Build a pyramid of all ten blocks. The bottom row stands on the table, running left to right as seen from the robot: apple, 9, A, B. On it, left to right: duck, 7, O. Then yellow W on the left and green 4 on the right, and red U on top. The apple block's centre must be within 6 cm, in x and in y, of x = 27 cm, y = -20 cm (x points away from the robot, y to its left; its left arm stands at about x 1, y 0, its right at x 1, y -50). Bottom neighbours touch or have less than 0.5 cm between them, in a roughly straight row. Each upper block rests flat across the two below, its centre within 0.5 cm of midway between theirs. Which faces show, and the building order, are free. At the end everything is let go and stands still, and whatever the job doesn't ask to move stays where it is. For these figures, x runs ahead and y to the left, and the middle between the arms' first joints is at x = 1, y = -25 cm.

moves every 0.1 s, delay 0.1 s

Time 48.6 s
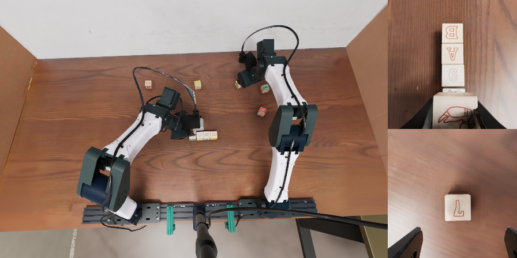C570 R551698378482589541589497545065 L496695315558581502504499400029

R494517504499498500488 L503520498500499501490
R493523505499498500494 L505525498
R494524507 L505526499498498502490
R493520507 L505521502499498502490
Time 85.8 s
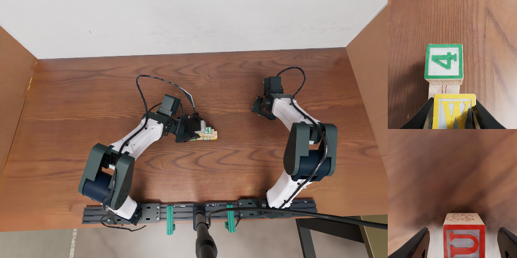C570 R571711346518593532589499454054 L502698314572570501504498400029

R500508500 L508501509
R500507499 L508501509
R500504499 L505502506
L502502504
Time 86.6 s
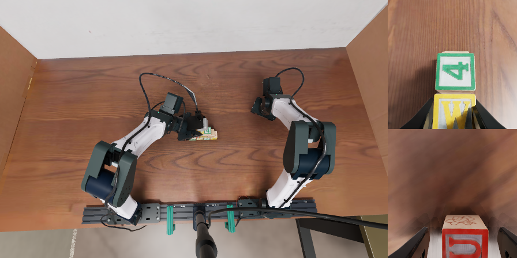C570 R571713346518593531589498455054 L504698316571570502505499400029

hold
R500500500500500500466 L499501500500500501537
R500500500500500500466 L499501500500500501537
R500500501501500500484 L500500500500501500521
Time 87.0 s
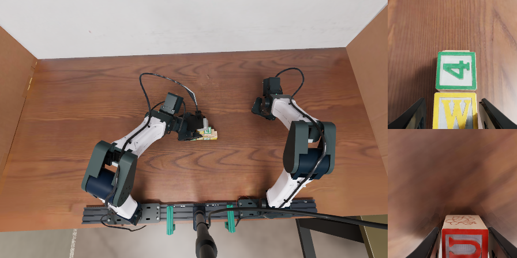C570 R571713346518593531589498455033 L504699316570571503505499400054

R500500500500500500492 L501498499
R500500499500500500492 L501497499
R500500499500500500492 L501497498
R499495502 L503492504
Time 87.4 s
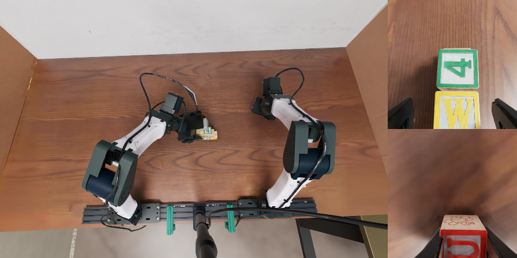C570 R571713346518593532589498455029 L503699316570571503505498400065

R499490504 L506487509500500499500
R499477506 L508476511
R499465509 L507470508
R494451511504494500490 L496464502500497500500
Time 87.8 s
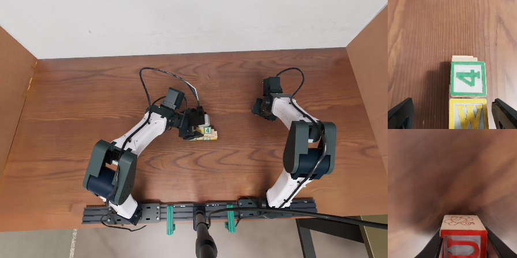C570 R570712344518595527589496455029 L505694319570572502505498400065

R488441510506489500490 L486460499500494501500
R473433503507476500490 L464468496500487504500
R461429501509466500490 L448473499501481507500
R446429495509454501490 L427486496499475511500
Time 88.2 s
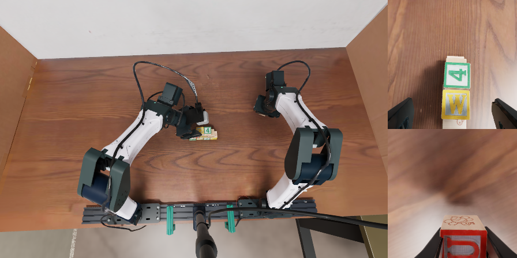C570 R568701341514596526594495466029 L500685317568574503510495401065

R438432490508447501490 L415502488495472515500
R435443487507443501490 L411511486493470517500
R434452486508441502490 L410512486494470517500
R433466483507441502490 L410513485494470518500
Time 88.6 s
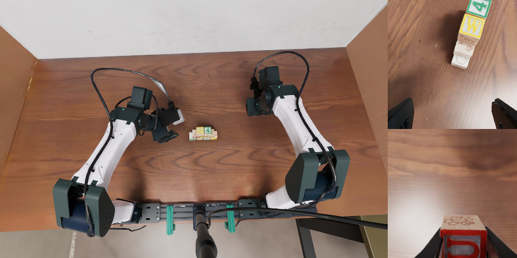C570 R551686335498596529599497516029 L475683314554582517539493408065

R433474481507440503490 L410513484494470518500
R433478479507440503490 L422512484495474516500
R434480477507440504490 L433510484495478514500
R434480477507441504490 L453508486496485511500
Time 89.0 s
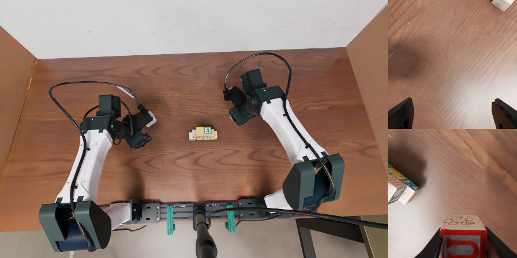C570 R532684326480596521573500569029 L448685311534591525566496425065

R433480478506441505490 L467507488497490508500
R441484482505448504490 L482506489498494505500
R450490484504454504490 L489505490498496504500
R464491489504467504490 L493504490498498503500
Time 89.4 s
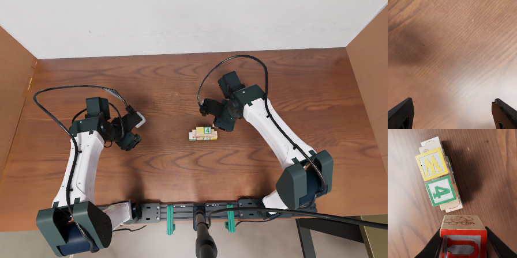C570 R515682318469595507524500597029 L439686310525593526573499432065

R473489493504476504490 L494504490499498502500
R483488496503486504490 L495504491
R488489498502492503490 L495504492
R490490499501495503490 L496503494
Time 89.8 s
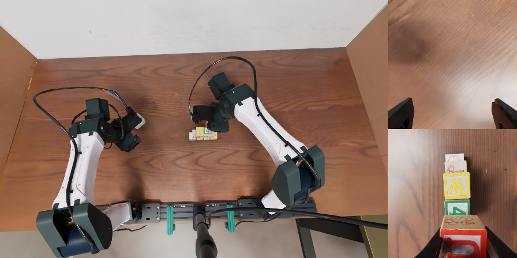C570 R509682316467594502502499600029 L438686309524594525574499432065

R490490500501496503490 L497502497
R491491499501497503490 L499501498
R491490499501498503490
R493492499
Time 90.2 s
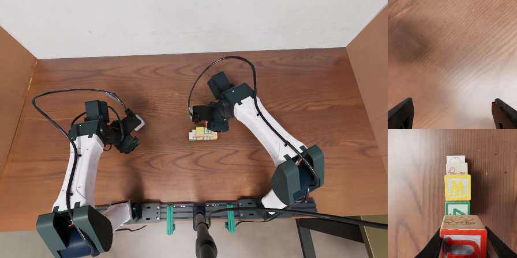C570 R508681316466594501500498600029 L438687307523594525574499433065

R495494500
R498496500
R499498500
hold
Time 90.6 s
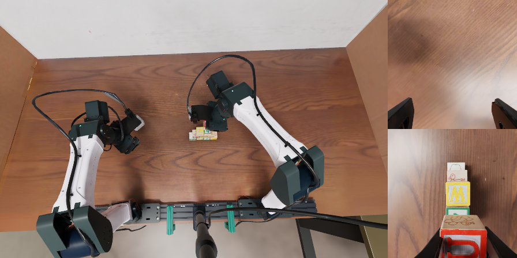C570 R507680316464593501499498600029 L438687307523594525574500433065

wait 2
R499507498500500499490
R499516496
R498523495
R499527495
R499524497
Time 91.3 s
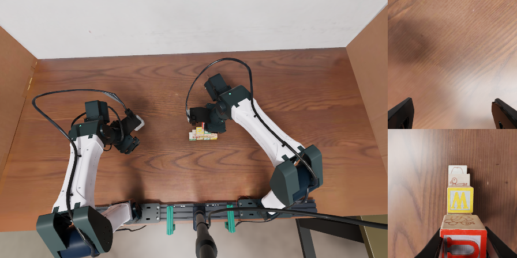C570 R505683315464593501497497600029 L438687307523594525574500433065

R499523499498501498490
R500521499498502497490
R500520500498502497490
R502517498498502497490
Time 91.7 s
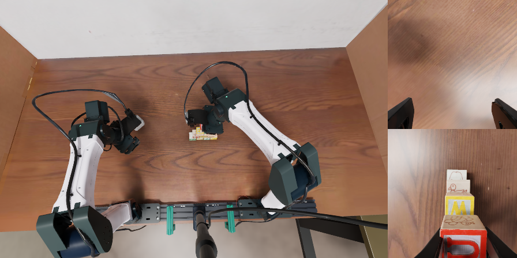C570 R504687316463593502496496600029 L438687307523594525574500433065

R503514499498502497490
R505513498497503497490
R505513499498503497490
R504512499498502497490
R505512499498502497490
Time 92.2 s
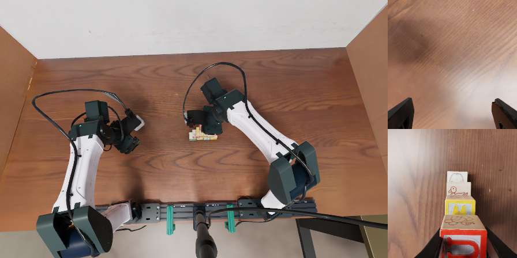C570 R503688316463593502496497600029 L438687307523594525574500433065

R504510499498502497490
R503507499
R502503500
hold
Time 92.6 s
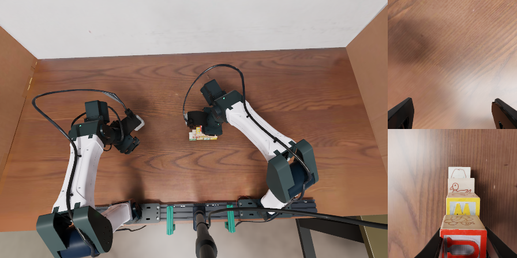C570 R504690315466594500497499600029 L438687307523594525574500433065

hold
hold
R500500500500500500538
R500500500500500500538
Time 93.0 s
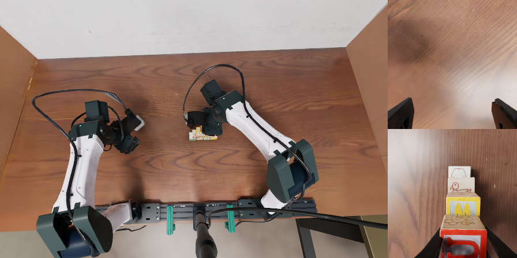C570 R504690315466594501498499600036 L438687307523594525574500433065

R500500500500500500522
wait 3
R497495505
R494489510
R493476512
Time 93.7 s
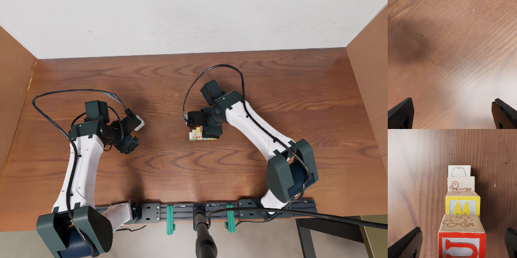C570 R504691316467594500498499600066 L438687307523594525574500433065

R492463512
R502454508503503502500
R511451504503505502500
R533460498502512501500
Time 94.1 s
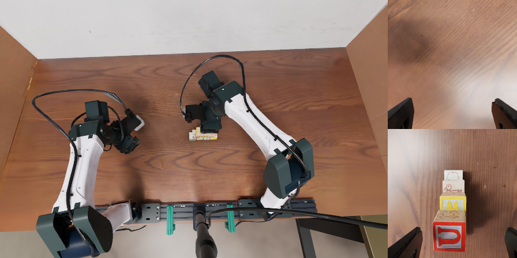C570 R503682317467595498498501600066 L438687307523594525574500433065

R551463497505517503500
R570471493506523503500
R579483486504525502500
R570492485502523501500
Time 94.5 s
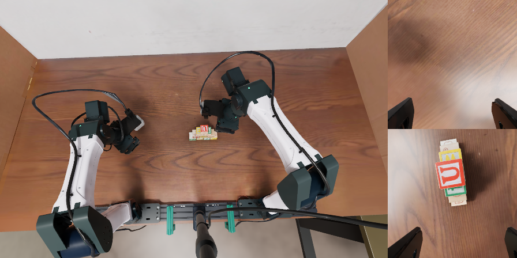C570 R520675316467594506518500598066 L438687307523594525574500433065

R558494488502519501500
R538493493503512501500
R526492496504508501500
R513492497504503501500
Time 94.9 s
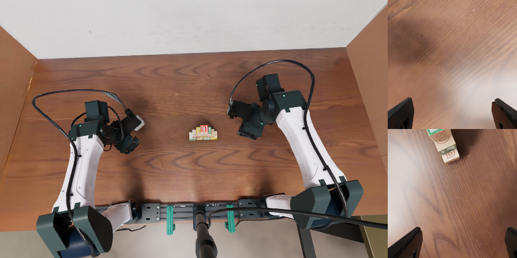C570 R539675312469594512538501592066 L438687307523594525574500433065

R507492498504501501500
R503491499504500501500
R502491500504499501500
R502491500504499501500
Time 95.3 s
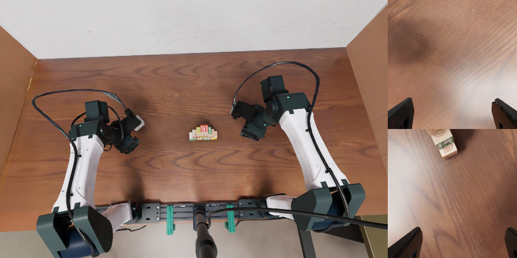C570 R541675312469594512541501591066 L438687307523594525574500433065

R502491500504499501500
R502492500503499501500
R500495500
R499497500
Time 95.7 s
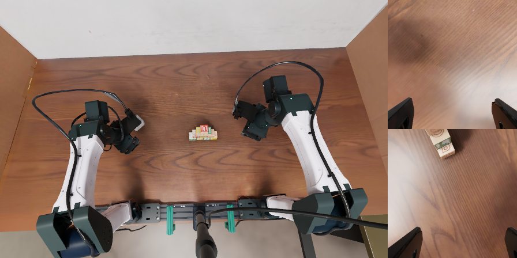C570 R541674312469594515540499592066 L438687307523594525574500433065

R499498500
R499498500
R499498500
hold
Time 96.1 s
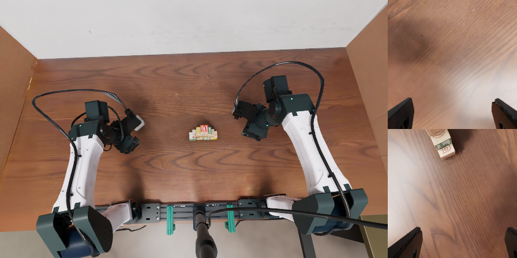C570 R541673312468594515540499592066 L438687307523594525574500433065

hold
hold
hold
R500498501
R500498501
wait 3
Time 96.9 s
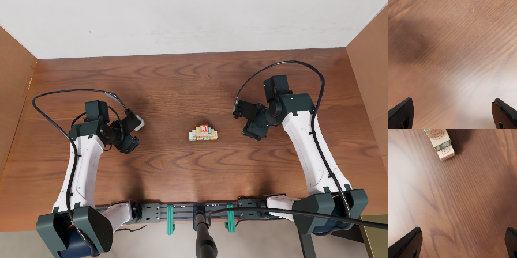C570 R541673312468594515540498592066 L438687307523594525574500433065

hold
hold
hold
hold
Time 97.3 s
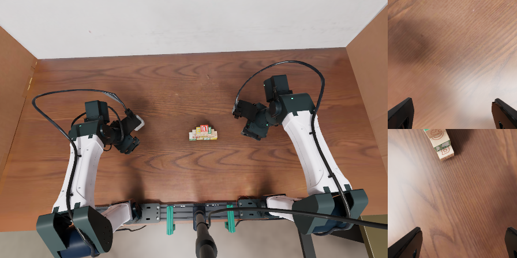C570 R541673312468593516540498592066 L438687307523594525574500433065

hold
hold
hold
hold
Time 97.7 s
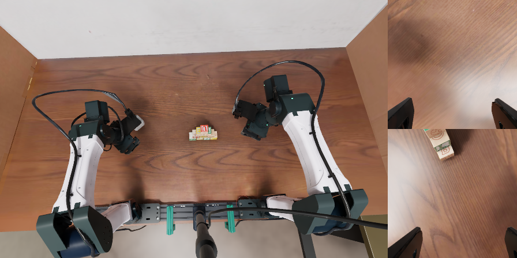C570 R541673312468593516540498592066 L438687307523594525574500433065

hold
hold
hold
hold
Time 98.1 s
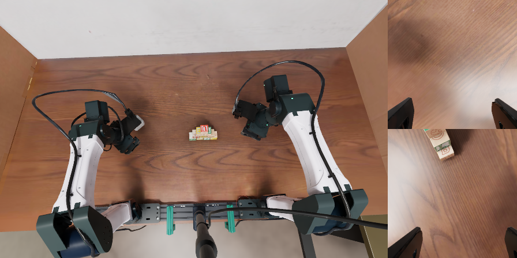C570 R541673312468594516540498592066 L438687307523594525574500433065

done
